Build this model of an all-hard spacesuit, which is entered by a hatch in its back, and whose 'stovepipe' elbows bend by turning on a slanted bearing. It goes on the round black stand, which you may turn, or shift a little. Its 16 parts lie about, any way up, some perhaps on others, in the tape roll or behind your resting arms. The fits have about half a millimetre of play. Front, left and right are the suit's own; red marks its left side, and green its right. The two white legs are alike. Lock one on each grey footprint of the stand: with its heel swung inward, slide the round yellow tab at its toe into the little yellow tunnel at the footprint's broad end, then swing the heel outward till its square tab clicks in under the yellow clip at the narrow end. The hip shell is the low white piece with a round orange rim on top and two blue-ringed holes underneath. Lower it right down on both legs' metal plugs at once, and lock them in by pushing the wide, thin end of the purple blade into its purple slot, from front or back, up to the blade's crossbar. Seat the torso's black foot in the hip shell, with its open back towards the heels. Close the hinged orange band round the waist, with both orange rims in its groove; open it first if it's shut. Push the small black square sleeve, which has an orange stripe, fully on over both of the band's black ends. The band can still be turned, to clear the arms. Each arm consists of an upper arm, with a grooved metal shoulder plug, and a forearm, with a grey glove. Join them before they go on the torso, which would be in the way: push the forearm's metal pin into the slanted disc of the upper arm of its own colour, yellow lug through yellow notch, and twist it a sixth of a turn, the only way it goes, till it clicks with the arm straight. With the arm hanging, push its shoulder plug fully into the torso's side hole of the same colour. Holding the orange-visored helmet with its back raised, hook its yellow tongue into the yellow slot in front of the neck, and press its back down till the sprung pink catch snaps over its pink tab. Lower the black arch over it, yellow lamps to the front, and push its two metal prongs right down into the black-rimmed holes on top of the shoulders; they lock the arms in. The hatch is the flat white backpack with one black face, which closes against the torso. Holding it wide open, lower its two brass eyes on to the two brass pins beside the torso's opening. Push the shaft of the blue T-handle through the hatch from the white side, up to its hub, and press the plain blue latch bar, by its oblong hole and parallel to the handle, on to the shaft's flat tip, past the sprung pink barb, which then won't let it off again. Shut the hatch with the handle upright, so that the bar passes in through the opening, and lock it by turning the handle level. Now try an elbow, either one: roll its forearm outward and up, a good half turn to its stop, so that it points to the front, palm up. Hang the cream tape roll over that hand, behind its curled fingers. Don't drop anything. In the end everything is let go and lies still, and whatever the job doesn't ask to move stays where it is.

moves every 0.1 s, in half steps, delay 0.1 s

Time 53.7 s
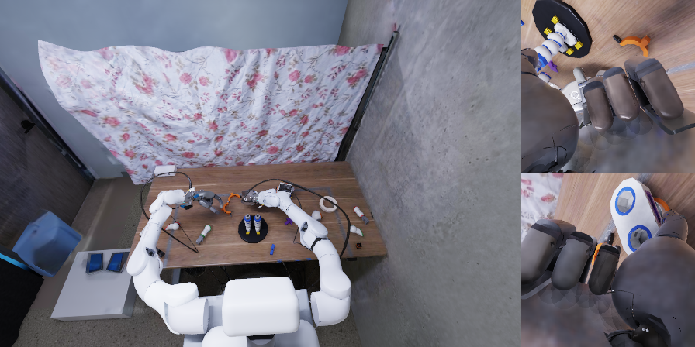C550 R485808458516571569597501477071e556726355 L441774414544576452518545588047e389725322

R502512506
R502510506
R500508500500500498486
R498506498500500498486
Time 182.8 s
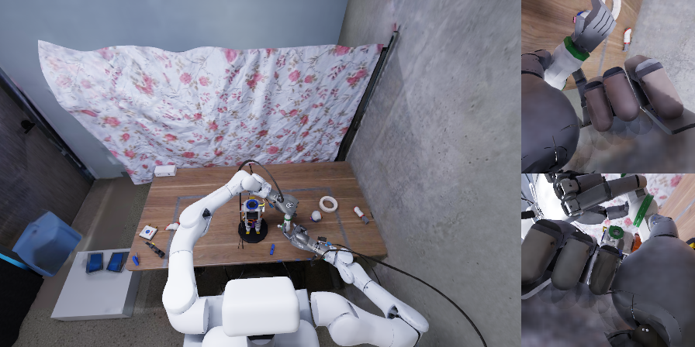C550 R538764388472507596584550521044e623726273 L537762406522581554597489477025e435700356

R505500488
R505500486e497500480
R507500486e498502478
R507500486
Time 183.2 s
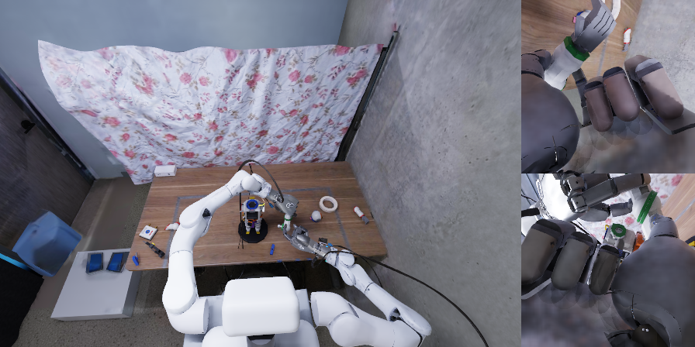C550 R539762385471507596584550522044e623725271 L537762407522581554597489477025e435700356

R505502492
R504506496
R504508498
R502508498
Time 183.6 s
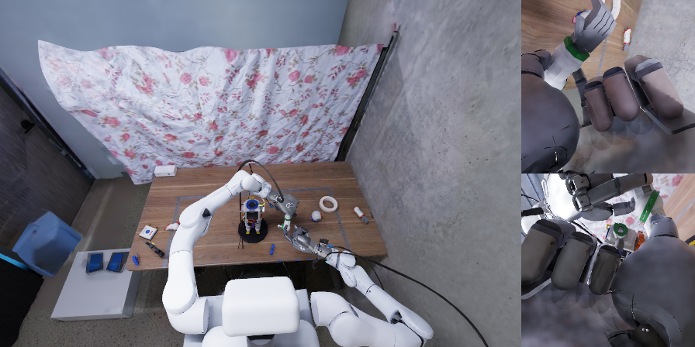C550 R539761384471507596584550522044e623724269 L537762407522581554597489477025e435700356

R502508500
R502508500
R502506500
R502504500
hold
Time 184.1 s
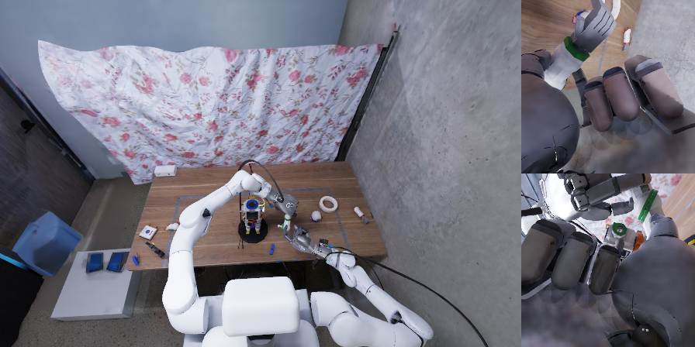C550 R539762384472507596584550521044e624723269 L537762407522581554597489477025e434700356

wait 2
R503476486492494503500 L487480515494494498490
R504452472483488507500 L474460528488486497490
R488428475479482509500 L449446513484478495490
R479422485473480510500 L429444485480474493490
R470416494473480510500 L418444470481478491490e397502477
